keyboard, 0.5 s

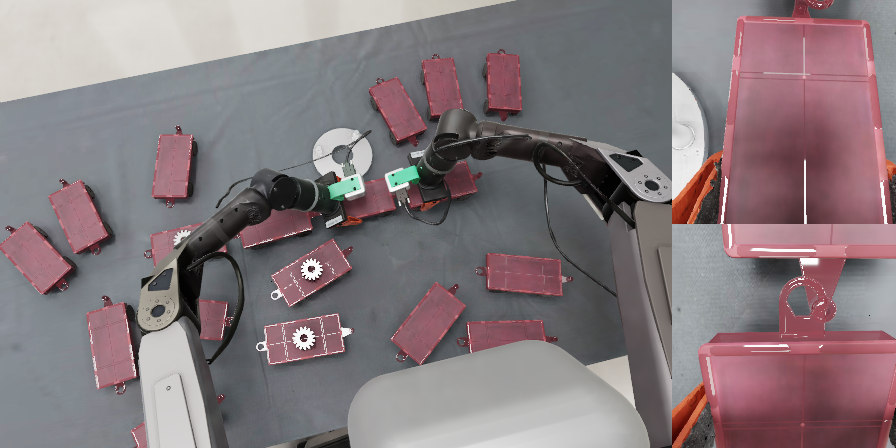R 183 877 343, -9 100 -4, -24 2 97, 75. L 33 889 315, 63 76 15, 24 0 -97, 75. Camera 923, 0 96 29, 100 0 0

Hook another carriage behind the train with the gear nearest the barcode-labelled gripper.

R> f1 s1 x13 L> x14
